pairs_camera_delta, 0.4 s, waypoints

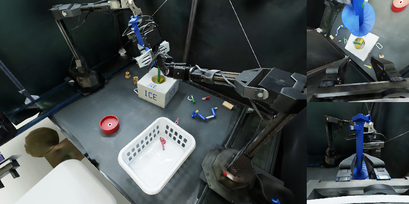R -53 -258 659, -53 -67 51, 83 -53 17, 20. L -24 -286 789, 37 88 31, -92 28 28, 61. Camera 654, 0 -68 -73

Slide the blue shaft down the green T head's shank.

R: position x=+73 y=-33 z=+24 rotation rx=+2.0 ry=+1.3 rz=+19.6 grip=-20 | L: position x=+0 y=+0 z=+0 rotation rx=+0.0 ry=+0.1 rz=+0.1 grip=+1
